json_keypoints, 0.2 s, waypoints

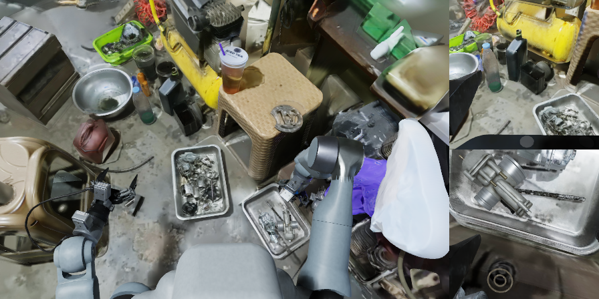R 407 -293 180, -15 7 -99, 69 72 -6, 101. L 421 331 521, 93 -25 -27, -26 -97 0, 101. Camera 35 6 1474, 43 -2 -90, -3 -100 1
{"right": {"points": [425.5, -300.7, 298.4, 365.3, -336.2, 183.7, 448.6, -249.2, 176.6]}, "left": {"points": [308.9, 361.1, 553.5, 404.9, 272.6, 521.2, 436.4, 389.8, 521.5]}}

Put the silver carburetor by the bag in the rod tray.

{"right": {"points": [437.5, -328.4, 316.6, 381.4, -385.6, 208.7, 446.4, -285.3, 189.6]}}
